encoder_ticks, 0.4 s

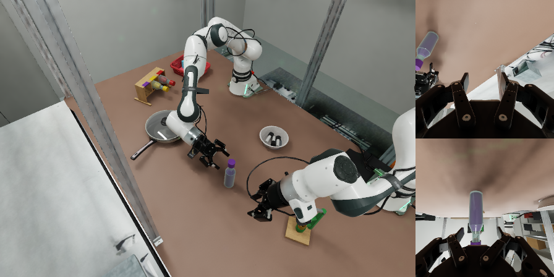R joints -6 53 37 -93 53 125 54, 544 -47 128, -30 88 -36, -95 -31 2, 88. L joints -6 14 -15 -103 -21 141 -132, 676 244 319, 30 -41 -86, 81 59 1, 59. Camera 1019 443 1100, -39 -52 -76, -80 61 0
1977,2646,2474,992,2651,3473,2659,88,1984,2212,1873,872,1812,3657,549,59

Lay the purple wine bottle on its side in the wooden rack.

1973,2656,2481,1004,2673,3492,2650,88,1984,2212,1873,872,1812,3657,549,58
